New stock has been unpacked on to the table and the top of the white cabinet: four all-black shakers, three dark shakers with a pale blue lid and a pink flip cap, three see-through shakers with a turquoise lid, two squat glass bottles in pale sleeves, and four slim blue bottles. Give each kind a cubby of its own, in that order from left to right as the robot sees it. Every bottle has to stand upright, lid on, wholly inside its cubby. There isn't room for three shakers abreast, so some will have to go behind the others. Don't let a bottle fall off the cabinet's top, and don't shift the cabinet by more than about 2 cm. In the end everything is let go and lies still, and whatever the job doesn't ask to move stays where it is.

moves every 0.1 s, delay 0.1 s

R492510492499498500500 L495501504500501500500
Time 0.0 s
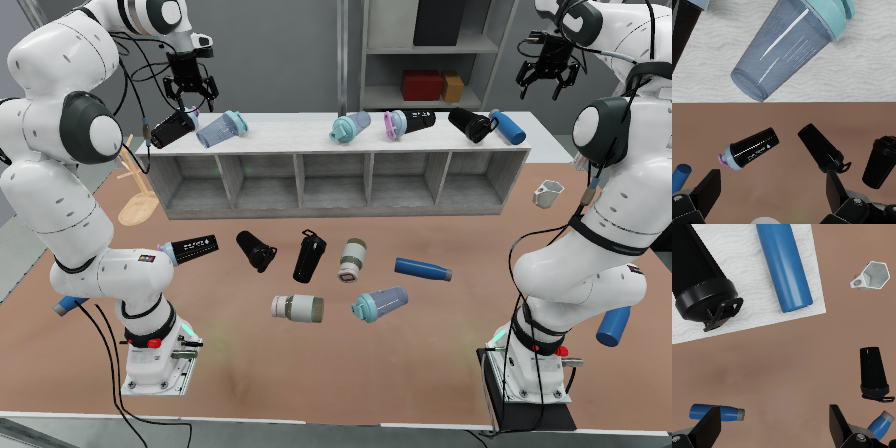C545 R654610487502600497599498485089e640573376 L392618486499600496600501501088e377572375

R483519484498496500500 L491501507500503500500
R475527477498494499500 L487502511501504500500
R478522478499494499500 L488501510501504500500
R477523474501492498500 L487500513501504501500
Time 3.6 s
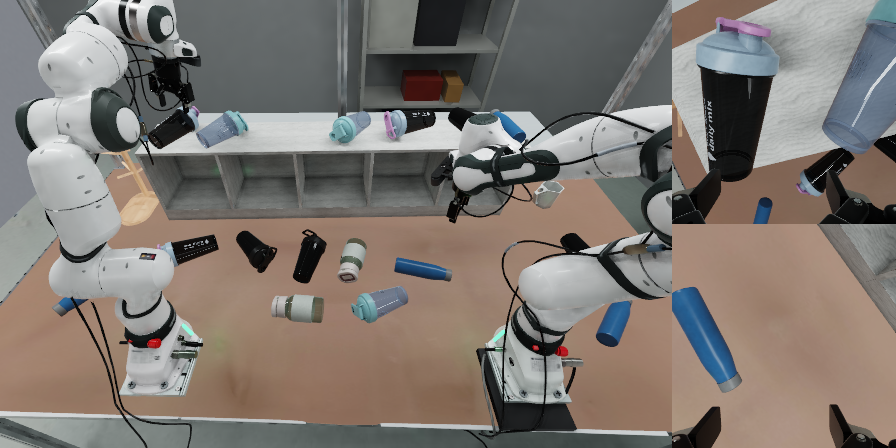C545 R602686441511599510559486580089e639572334 L362627509484599496594514468088e373580395

R479526476501488503500 L483498517500506503500
R476530474500486504500 L481498518500506504500
R480525478500489503500 L483497516500505504500
R480528479498489503500 L484498515500505503500
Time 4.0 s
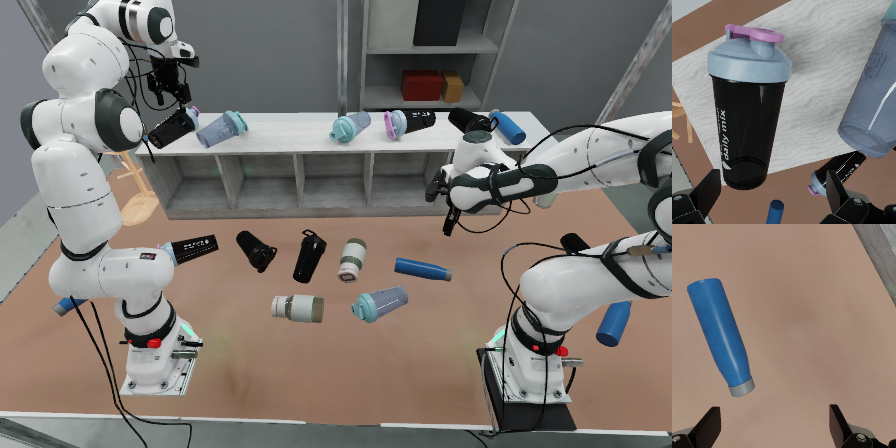C545 R596694434508599511549486586089e640572334 L358628512482598496592516464088e372581398

R478531479497488504500 L483498515500506503500
R476535478496488504500 L482499515499506503500
R479531481496490504500 L483498513499505503500
R482529484495491503500 L486500512499504502500
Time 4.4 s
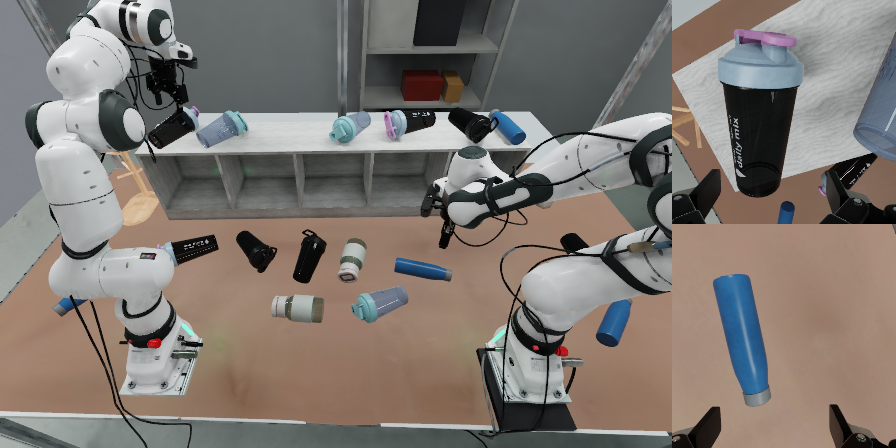C545 R592703429505599510539489591089e639571338 L354629514480598496590517460088e371583401

R485526487495492503500 L488500510499504502500
R487523490495493503500 L489500508499504502500
R489520491496494503500 L490499506499503502500
R490517493496495503500 L491499506499503502500
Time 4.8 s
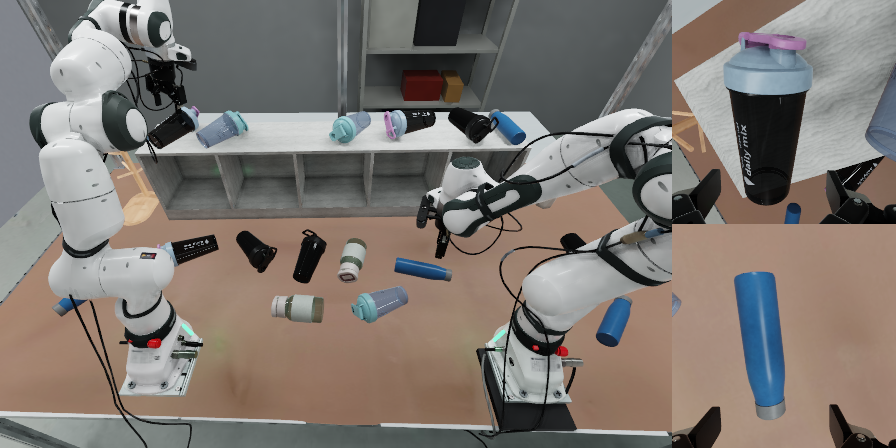C545 R588710425504600505532494595089e637570345 L352631516480598496589516458088e370585403

R491514494497496503500 L491498505499503502500
R491511495497497503500 L491498505499503502500
R491510496497497503500 L492497505499502502500
R491509496497497503500 L492497505
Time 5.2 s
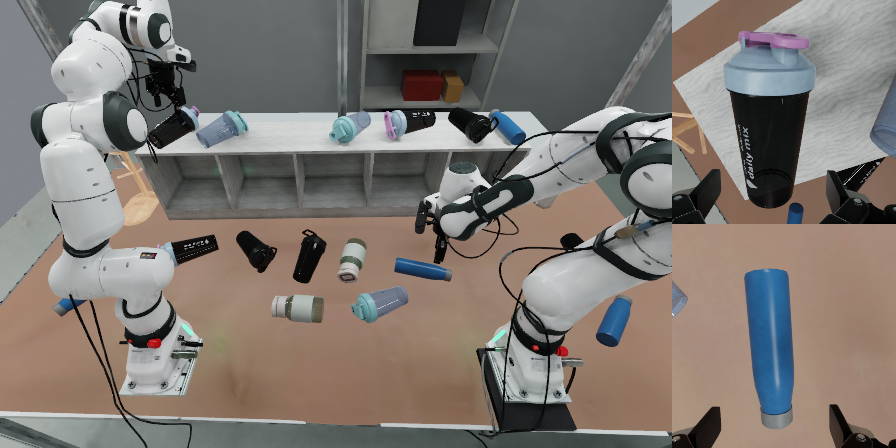C545 R587714423503600502528497596089e635570349 L351632517480598495589516456088e370585404

R491509497498497503500 L492497505
R491507498498498503500 L493497504499502502500
R492504499499498503500 L493496503499502502500
R493502500 L494495503
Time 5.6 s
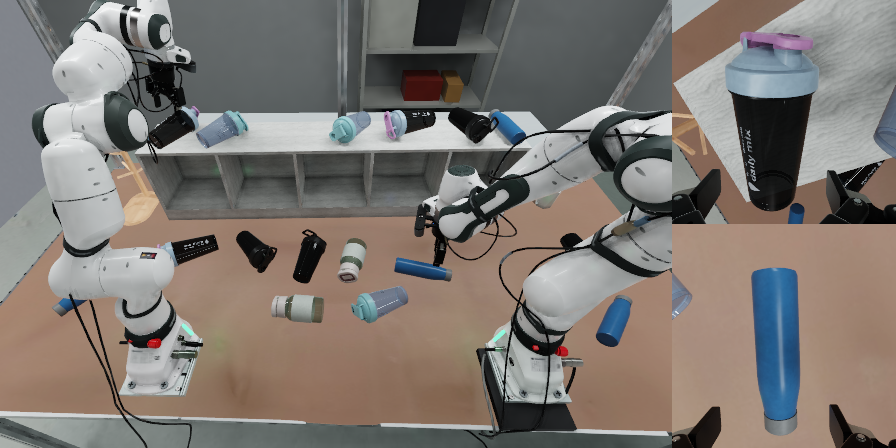C545 R587717422502600501526499597089e634570352 L350633517480598495588516456088e370586405

R493500501 L494494503
R493500501 L494494502
R493500501 L496495502
R495500500 L498497502
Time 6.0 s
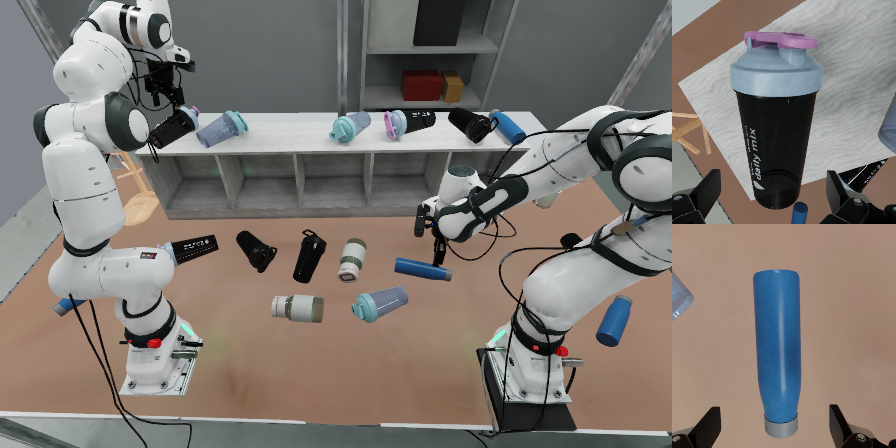C545 R586717422501600500525499597089e634570353 L349632518479598495588517455088e370587405

R497500500
R498500501
hold
L502500499
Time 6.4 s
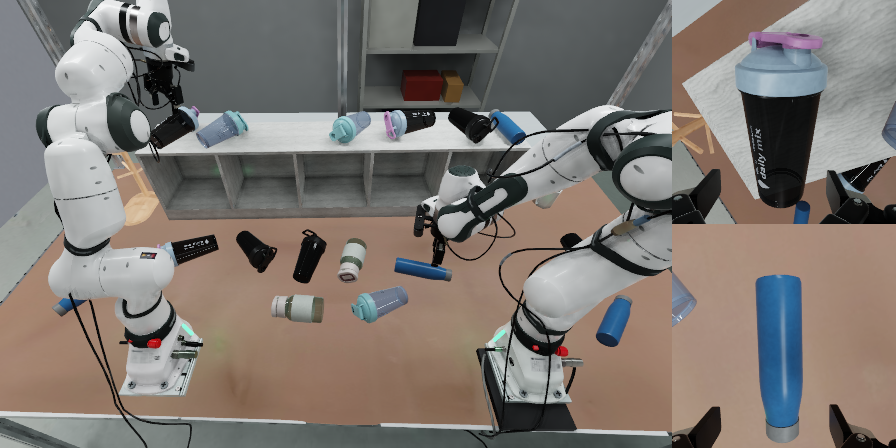C545 R585717422500600500525500597089e634570353 L348631518478597494588517455088e370587406

L502500499
hold
hold
hold
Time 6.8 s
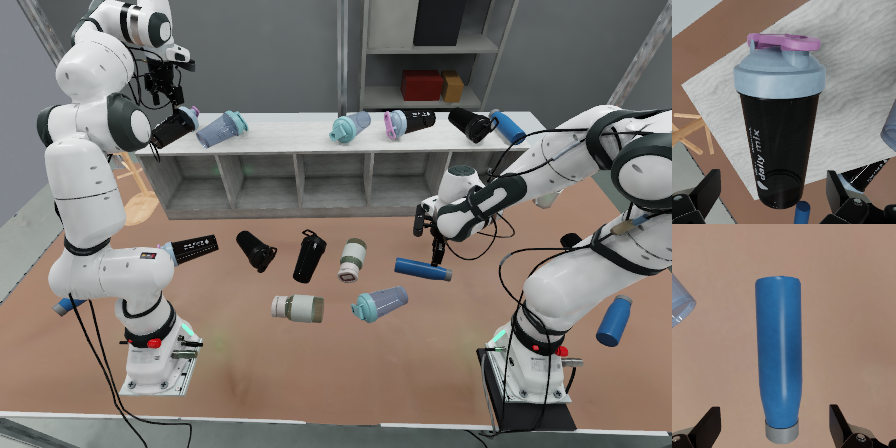C545 R585717422500600500525500597089e633570354 L349631519478597495587517454088e370588407

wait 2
R501515500500500500490 L497514497
R501530500500500500490 L494528497
R501530499499500499490 L494528497
R503537498 L492533496
R504537499 L492531494
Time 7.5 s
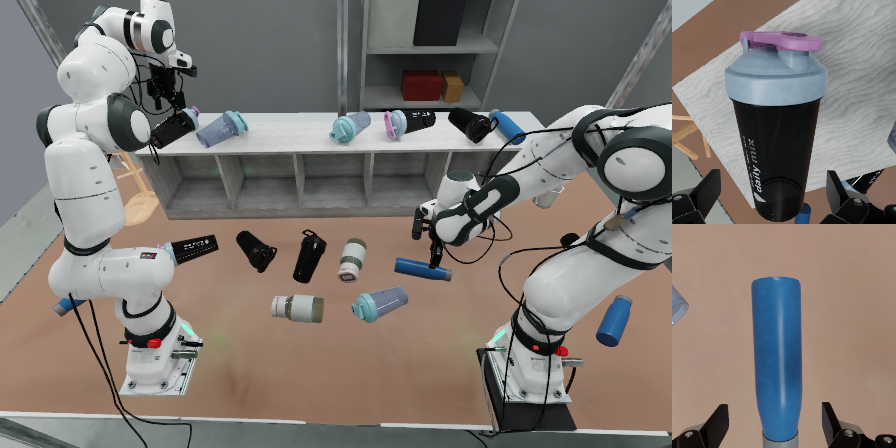C545 R584723422499600500525500597079e631570360 L348637519478597493587517454088e370587406

R503534501 L492529492
R503524502 L494519491
R502520503 L495516490
R501516503 L496513491503498500500
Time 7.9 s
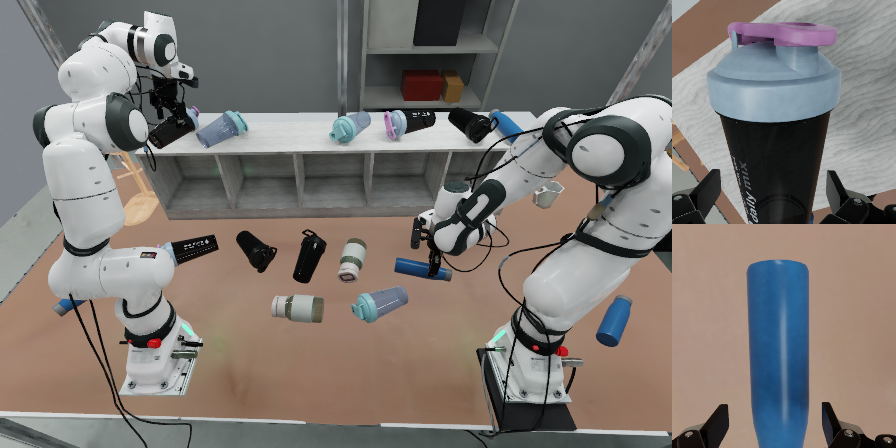C545 R585732422499600499524501597079e625572370 L346646519478597493587516453088e369587406

R501514503 L496512491503498500500
R502513502 L496512492503498500500
R502512502 L496511492502498500500
R502511501 L497510492502498500500
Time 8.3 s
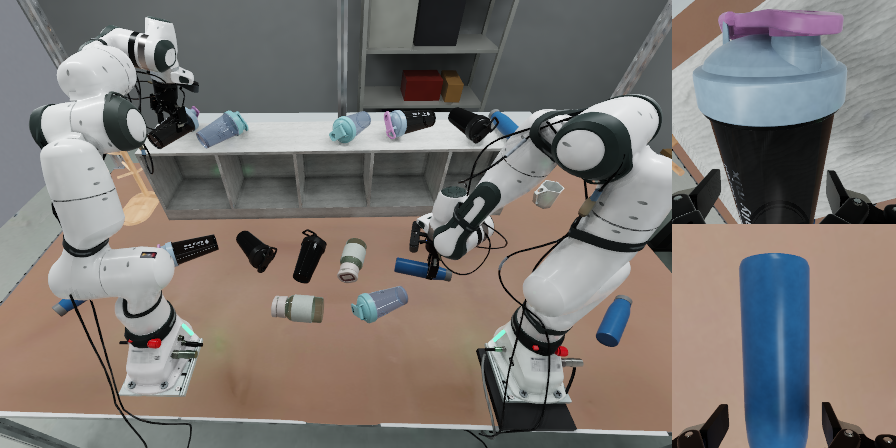C545 R585736422499600499524501597079e623574376 L346649519477597493586516452088e369586404

R502511501 L497509493503498500500
R501511501 L496509494503498500500
R501508501 L496507493503497500500
R500505500 L497504493503497500500
